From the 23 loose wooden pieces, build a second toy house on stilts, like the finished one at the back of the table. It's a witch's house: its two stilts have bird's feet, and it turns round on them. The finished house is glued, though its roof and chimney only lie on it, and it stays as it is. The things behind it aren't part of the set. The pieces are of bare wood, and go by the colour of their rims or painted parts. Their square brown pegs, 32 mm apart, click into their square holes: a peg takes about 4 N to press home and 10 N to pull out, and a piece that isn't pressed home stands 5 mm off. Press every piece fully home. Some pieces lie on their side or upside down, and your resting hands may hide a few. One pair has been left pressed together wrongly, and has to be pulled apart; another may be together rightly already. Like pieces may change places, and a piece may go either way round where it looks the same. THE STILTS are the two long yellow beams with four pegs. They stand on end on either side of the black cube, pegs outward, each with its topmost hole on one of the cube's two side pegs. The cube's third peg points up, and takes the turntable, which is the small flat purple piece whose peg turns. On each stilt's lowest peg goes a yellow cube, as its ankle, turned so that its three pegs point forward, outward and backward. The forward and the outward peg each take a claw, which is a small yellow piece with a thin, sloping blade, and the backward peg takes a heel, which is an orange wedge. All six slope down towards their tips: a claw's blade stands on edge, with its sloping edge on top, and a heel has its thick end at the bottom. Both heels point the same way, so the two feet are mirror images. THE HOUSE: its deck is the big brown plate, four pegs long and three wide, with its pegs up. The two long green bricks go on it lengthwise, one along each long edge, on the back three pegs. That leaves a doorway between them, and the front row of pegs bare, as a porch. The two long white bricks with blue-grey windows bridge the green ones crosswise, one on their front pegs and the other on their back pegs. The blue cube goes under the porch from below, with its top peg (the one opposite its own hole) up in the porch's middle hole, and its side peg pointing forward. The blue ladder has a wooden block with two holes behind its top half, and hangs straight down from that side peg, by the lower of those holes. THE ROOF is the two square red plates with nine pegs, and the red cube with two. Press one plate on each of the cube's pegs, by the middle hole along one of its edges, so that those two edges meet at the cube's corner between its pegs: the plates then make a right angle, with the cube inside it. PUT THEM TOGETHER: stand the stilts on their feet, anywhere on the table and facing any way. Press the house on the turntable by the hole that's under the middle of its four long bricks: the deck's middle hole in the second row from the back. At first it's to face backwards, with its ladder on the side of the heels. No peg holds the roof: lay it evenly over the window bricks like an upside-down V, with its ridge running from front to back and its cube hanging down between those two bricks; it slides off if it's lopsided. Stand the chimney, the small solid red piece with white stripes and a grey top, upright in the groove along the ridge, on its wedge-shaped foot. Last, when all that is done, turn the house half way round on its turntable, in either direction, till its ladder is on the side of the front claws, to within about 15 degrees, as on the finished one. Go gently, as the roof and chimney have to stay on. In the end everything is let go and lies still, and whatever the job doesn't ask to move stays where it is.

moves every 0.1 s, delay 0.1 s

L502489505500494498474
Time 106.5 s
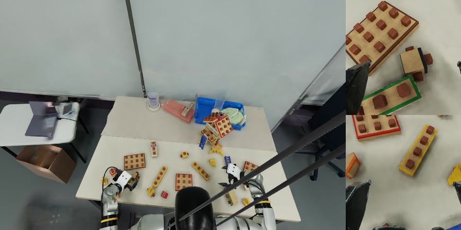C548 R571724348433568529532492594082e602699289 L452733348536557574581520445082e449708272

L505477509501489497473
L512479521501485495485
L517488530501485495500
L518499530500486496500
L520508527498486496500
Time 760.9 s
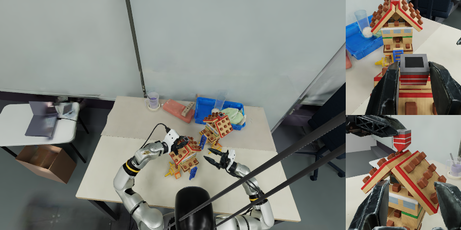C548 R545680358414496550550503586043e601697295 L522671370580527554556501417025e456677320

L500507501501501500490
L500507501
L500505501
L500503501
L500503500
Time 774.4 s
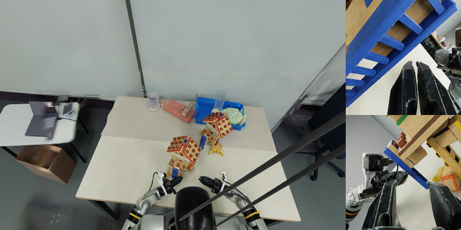C548 R541715341410500543530572563030e598707279 L520720344582501558542431441002e461721278

L514498498
L513498497
L511498496
L508498494
L507498493
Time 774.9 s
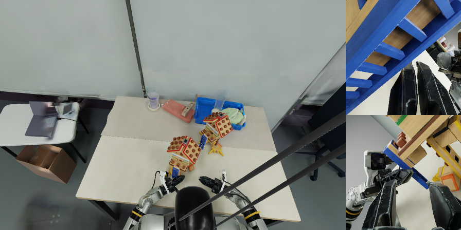C548 R541715341410500543530572562030e598707279 L523721345582501558542431441002e462722280

L507497493
L507497493
L507497493
L505496494
L503497496
L502498498
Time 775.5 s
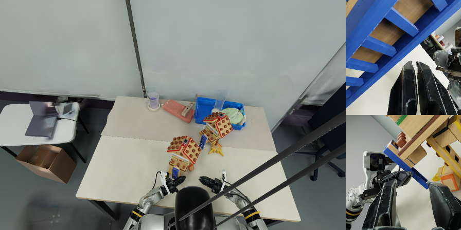C548 R541715341410500543530572562030e598707279 L524720344583500556541431440002e462722280

hold
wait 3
L499499500498499499500
L498498501497497499500
L496497501497498499500
L493497503
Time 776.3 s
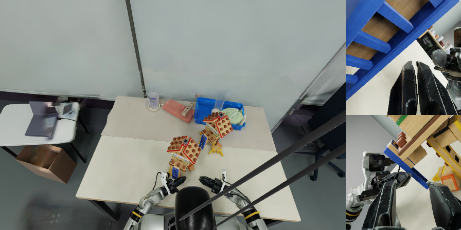C548 R541715341410500543530572562030e598707279 L524720344582501557541430442002e462722280

L492499503
L493499504
L492500504
L491501504
L489501504
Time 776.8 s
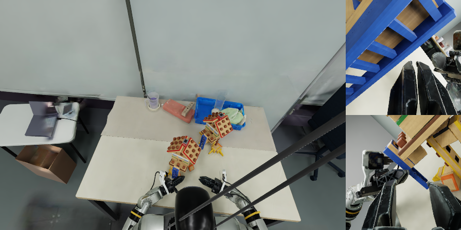C548 R541715341410500543530572562030e598707279 L522719344582501557541429442002e461722280

L488501504
L486501504
L485501505
L482501507
L481501508
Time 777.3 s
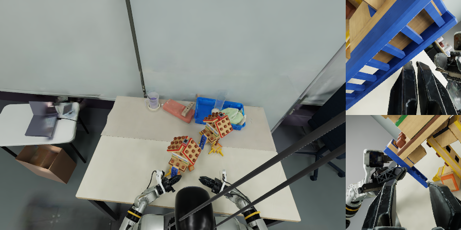C548 R541715341410500543530572562030e598707279 L518719345582501557541429442002e459720280

L479501510
L478500512
L479499513
L479499514
L480499515
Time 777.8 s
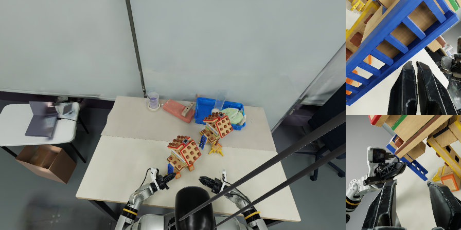C548 R541715341410500543530572562030e598707279 L511720348583501556540429442002e455717282

L480500516
L481499516
L481499517
L486498513
L487499512
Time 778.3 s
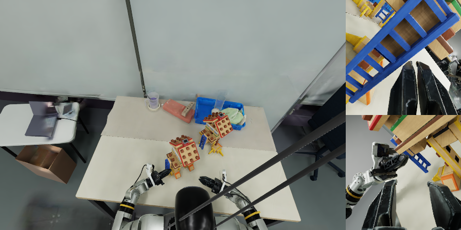C548 R541715341410500543530572562030e598707279 L505720354583501556540429443002e454715286

L488498512
L488498513
L490499510
L491499509501498500500
L492499509
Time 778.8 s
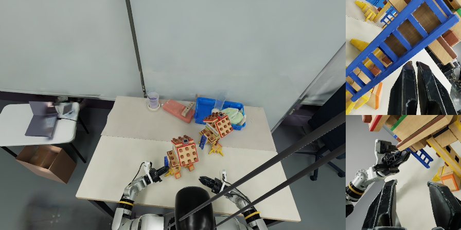C548 R541715341410500543530572562030e598707279 L502720357582501557540428443002e453715289

L492499510
L491499511
L492499509
L494500506
L495499504
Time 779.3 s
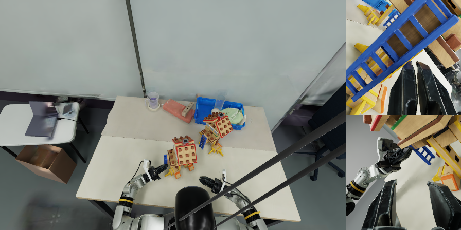C548 R541715341410500543530572562030e598707279 L500720360582500557539428443002e454714291

L495498504
L495498504
L495498504
L496498503
L497498502
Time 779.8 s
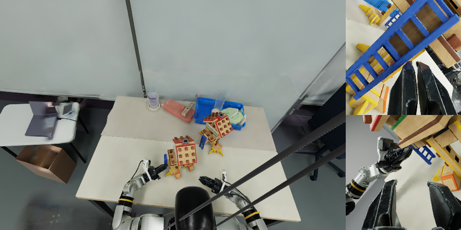C548 R541715341410500543530572562030e598707279 L500720360582501557540428443002e453714291

L498498501
L499499501
hold
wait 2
L497500506
L495501512
